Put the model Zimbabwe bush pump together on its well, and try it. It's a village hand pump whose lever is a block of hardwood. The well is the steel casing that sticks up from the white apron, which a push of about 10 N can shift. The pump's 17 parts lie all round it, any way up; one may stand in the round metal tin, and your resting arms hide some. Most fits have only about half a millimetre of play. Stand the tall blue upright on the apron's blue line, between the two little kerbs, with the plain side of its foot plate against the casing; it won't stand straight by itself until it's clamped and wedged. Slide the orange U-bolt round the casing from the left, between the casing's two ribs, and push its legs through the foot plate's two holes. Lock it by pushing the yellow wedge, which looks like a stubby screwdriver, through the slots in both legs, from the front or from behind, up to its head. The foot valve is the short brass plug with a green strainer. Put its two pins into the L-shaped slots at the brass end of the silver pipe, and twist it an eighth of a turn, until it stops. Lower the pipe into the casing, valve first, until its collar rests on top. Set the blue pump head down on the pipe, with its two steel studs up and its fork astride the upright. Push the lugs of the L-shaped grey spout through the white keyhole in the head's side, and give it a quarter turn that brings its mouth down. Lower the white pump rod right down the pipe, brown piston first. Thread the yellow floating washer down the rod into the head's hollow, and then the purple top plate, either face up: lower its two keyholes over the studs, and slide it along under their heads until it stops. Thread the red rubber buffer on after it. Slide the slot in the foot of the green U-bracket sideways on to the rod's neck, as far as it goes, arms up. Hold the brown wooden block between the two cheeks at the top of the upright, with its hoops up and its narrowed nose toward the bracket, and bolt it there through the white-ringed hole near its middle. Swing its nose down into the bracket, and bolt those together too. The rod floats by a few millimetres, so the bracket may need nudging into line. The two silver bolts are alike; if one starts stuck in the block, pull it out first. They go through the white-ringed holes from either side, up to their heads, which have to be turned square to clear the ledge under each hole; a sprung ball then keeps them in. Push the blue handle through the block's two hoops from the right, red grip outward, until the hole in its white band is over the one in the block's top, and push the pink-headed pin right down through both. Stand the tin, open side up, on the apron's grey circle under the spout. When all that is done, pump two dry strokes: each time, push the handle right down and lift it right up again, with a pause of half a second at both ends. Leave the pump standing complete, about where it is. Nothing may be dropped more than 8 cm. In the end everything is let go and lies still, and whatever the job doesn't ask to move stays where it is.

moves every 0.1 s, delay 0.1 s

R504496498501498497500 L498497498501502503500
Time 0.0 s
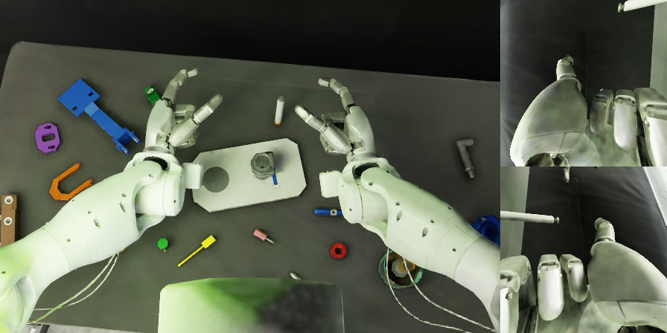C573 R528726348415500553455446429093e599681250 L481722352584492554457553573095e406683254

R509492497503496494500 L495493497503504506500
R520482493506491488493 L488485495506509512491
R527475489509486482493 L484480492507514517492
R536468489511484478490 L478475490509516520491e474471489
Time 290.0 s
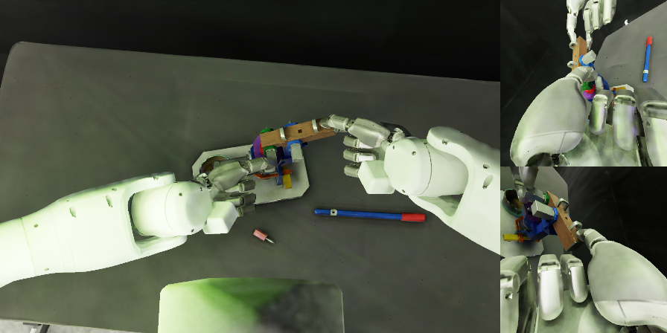C573 R532706328411531533467406497025e611638246 L509715314595502530498600499013e400661259

L500500502
L500500503
L500500503
L500500503
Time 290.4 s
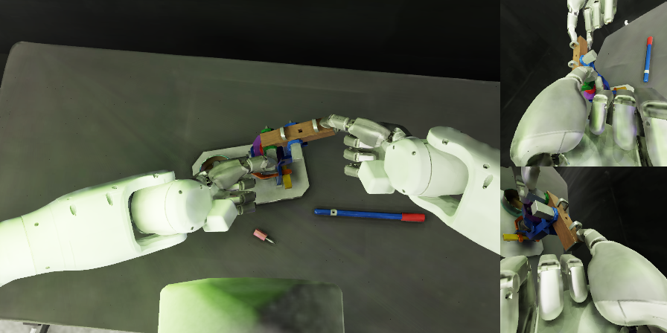C573 R533706328411531534466406497025e611638246 L509715314596502530498600499013e400661259

L500500502
L500500500
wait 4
R499500500500500500517 L500500500500500500514
R499500500500500500517 L500500500500500500513
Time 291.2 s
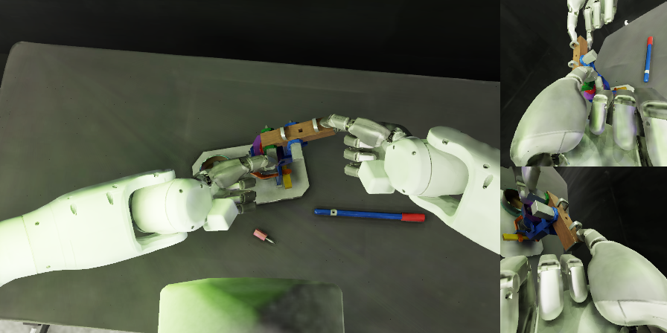C573 R533706329411531534466406497025e611638246 L509715315596502529498600499013e400661259

R500500500500500500514 L500500500500500500509
hold
hold
hold
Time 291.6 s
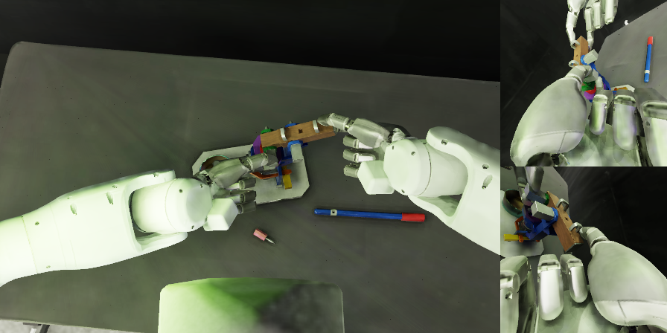C573 R532706328411531533466406497037e611638247 L509715315596502530498600499021e400661259

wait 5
R502499507 L497500493
R504498514 L495500487
R505497517 L492501482501501501500
R506497519500498499500 L491501478
R509497508503493495500 L494505485506506504500
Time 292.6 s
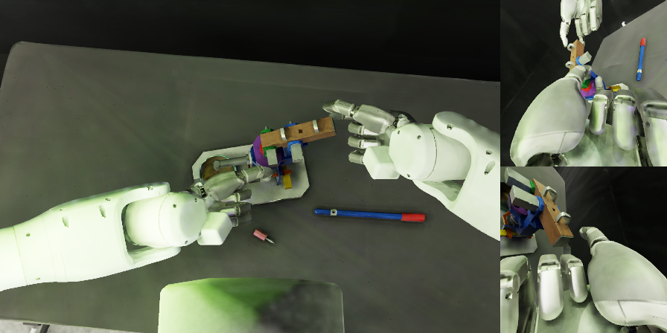C573 R535705335411531533466406497037e610637248 L506715308596502528498600500021e397660257

R511498495505490491500 L497509493511512507500
R518500487508484487505 L499513494515517510500
R523503482510478483505e503479489 L499517493519521512500
R526507480511477481505e501478489 L499518493520522513500
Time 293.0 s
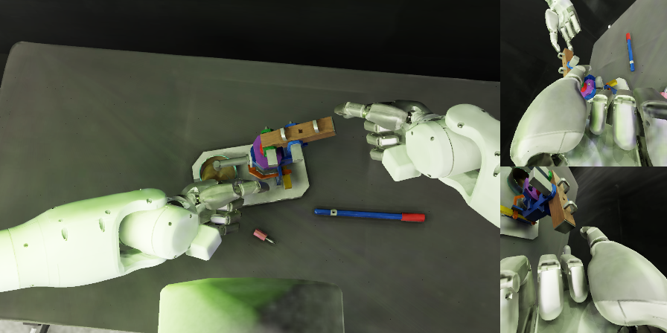C573 R542705332412544518453414480040e610633246 L505719304599510509488597522021e397657257

R525509480512477480500 L500517493520522513500
R526514480512477481500 L500517493520522513500
R526517480512476481500 L499517494520522513500
R525522479511476480505 L500517494520522513505
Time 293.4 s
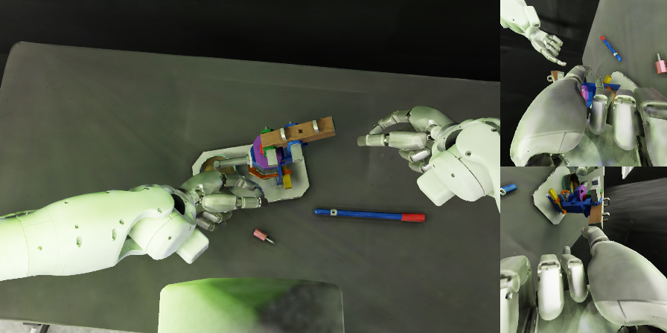C573 R553711323427568498443438447043e611627241 L504727301593531482485581556021e401653261

R525526479511476481505e500492496 L500517493521522513505
R526530479511476481506e499494498 L500517493521522513500
R525533480512477480500 L500516494520522513500
R525538480512477481500 L500517494520522513500
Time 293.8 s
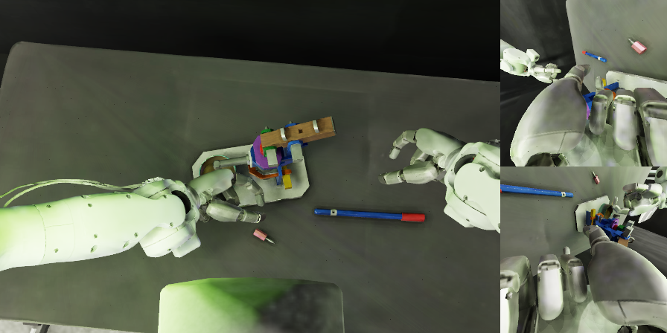C573 R564723313455589489453466419049e611625240 L504735298576556466496556583025e408648266

R525541479511476481500 L500517494521522513500
R523541480510478482500 L500516494521522513500
R520539482509481484500 L500517494520522513500
R516533486507485488500 L500517494520521513500
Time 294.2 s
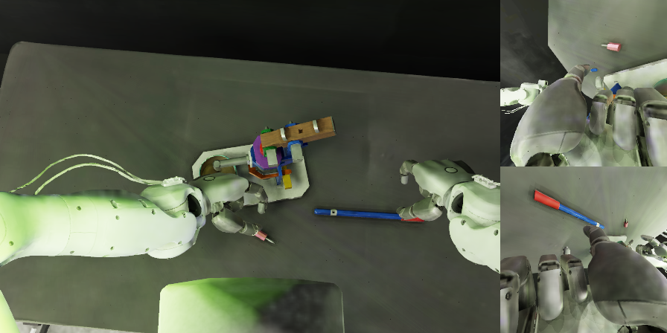C573 R574740304486599494478491403050e609626244 L503743296551579467519527594025e418644271

R512528489505489491500 L500517494521521513500
R508519493503493494500 L500515494518519511500
R504511496502496496500 L500512495514516510500
R502505498501498498500 L500508497510510507500
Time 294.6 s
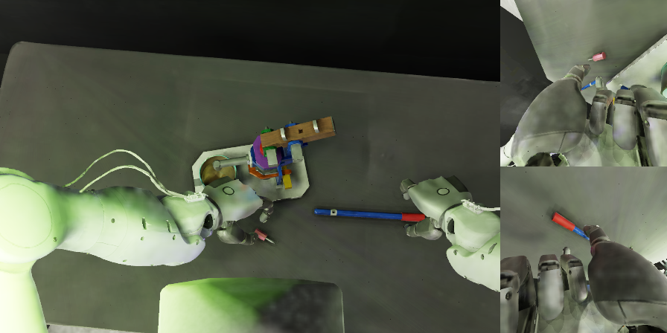C573 R579751300499600500492499400050e607630249 L503750293528594481545505589025e430640274

R501502499 L500504498506506504500
L500502500503503502500
hold
hold
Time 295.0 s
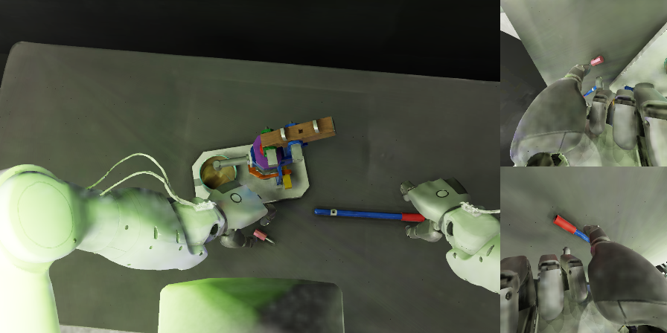C573 R579751300500600500493500400050e606630250 L503751292521597487552500585025e435639275

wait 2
L500505500
L501510499
L503516498
L504520498499501499500
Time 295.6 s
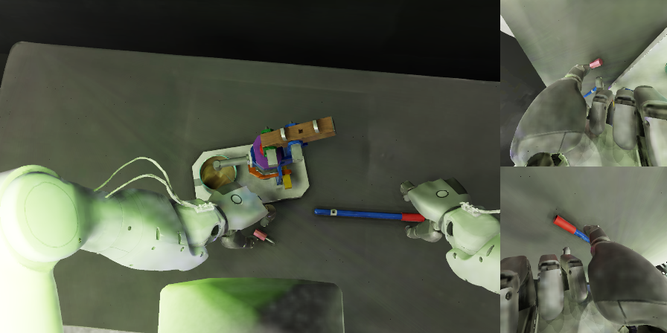C573 R579752300500600500493500400050e606630250 L503755292521597487552500585025e436641275

L503515498
L502509498
L501504499
hold
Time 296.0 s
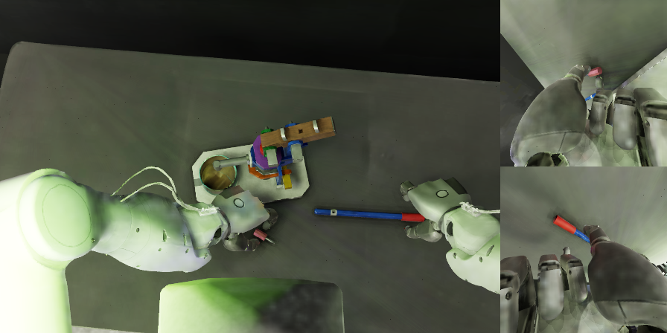C573 R579752300500600500493500400050e606630250 L504760292522597486553501585025e437646276

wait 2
L500501500501500500496
L500502500
L500503500
L500503500
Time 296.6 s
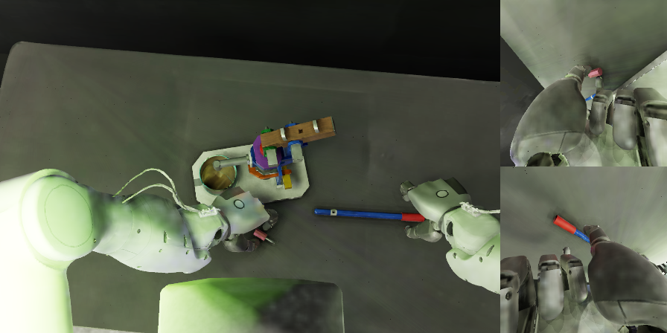C573 R579752300500600500493500400050e606630250 L504761292522597486553500585024e438647276

L500502500
L500502500
Le495505499
L500502500e494505499
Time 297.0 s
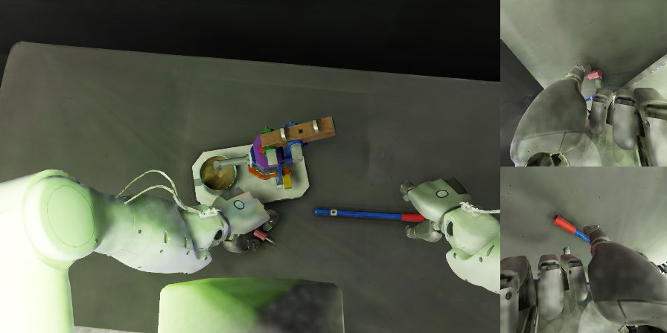C573 R579752300500600500493500400050e606630250 L505762291522597486553500585024e438648276

L499502501
L500500500
hold
L499499500
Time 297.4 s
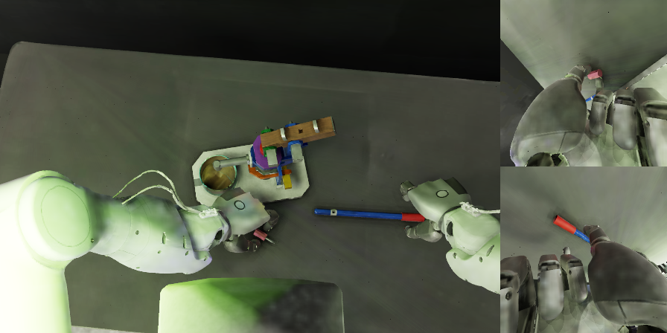C573 R579752300500600500493500400050e606630250 L505762291522597487553500585024e436649276

hold
hold
hold
hold
L500500500500500500478
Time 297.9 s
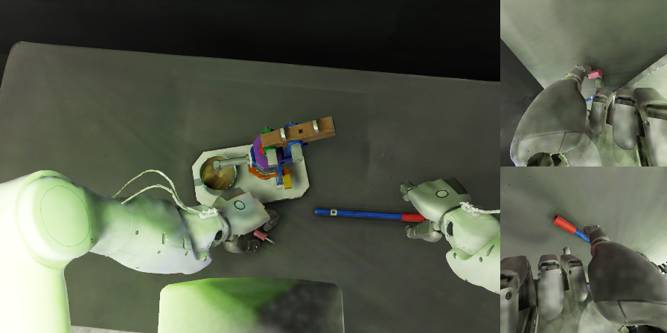C573 R579752300500600500493500400050e606630250 L505761291522597487553500585024e436648276

L500500500500500500478
L500500500500500500491
L500500500500500500491
L500500500500500500491
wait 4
R500505500500500500494 L500493500
R500510500500500500494 L500486500
